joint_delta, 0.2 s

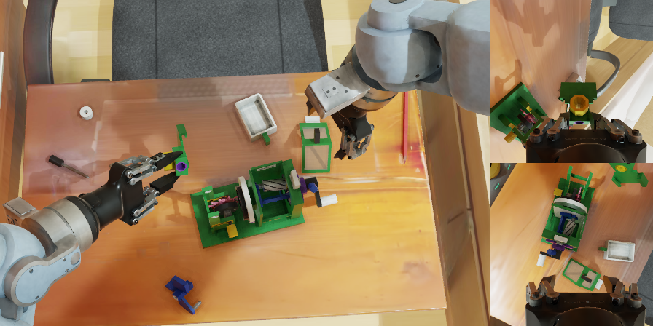R joints 29 50 -89 94 17 -18 -46, 445 -135 156, 2 17 -99, 88 46 9, 72. L joints 73 -75 -29 -101 -130 30 -42, 419 82 134, 55 -67 -50, 66 -2 75, 30. Camera 102 -2 1099, 31 -2 -95, -5 -100 0

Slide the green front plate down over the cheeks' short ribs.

R500500500500500500500499 L471504497521415400395489
